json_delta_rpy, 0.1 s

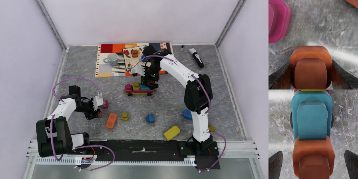R 351 -59 107, 0 33 -94, 100 0 0, 74. L 197 257 25, 19 -61 -77, -95 -30 1, 42. Camera -167 8 951, 49 3 -87, 1 -100 -3

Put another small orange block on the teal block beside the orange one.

{"right": {"position": {"x": 0.5, "y": 0.0, "z": 0.1}, "grip": 0.86}, "left": {"rotation": {"roll": 0.0, "pitch": -0.1, "yaw": -0.1}, "grip": 0.28}}
